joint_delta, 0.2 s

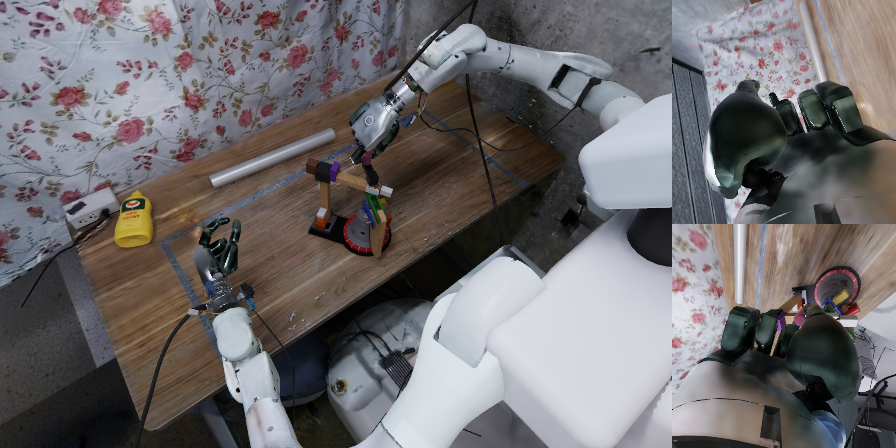R joints 8 -50 -59 -110 -21 37 50, 483 -11 278, 0 0 -100, -27 -96 0, 17, tips 44 -142 241, 43 -170 241, 37 -138 147, 59 -137 142, 72 -143 123. L joints 84 67 5 -98 -68 -26 -3, 531 346 250, 45 -87 18, 84 35 -41, 23, tips -32 154 230, -30 187 228, -9 153 138, 12 156 132, 27 165 118. Camera -57 482 1002, 47 -35 -81, -59 -80 0

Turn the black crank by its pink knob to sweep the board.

R495482506486504502497483 L500500500500500500500502t500500500i500500500r500500500
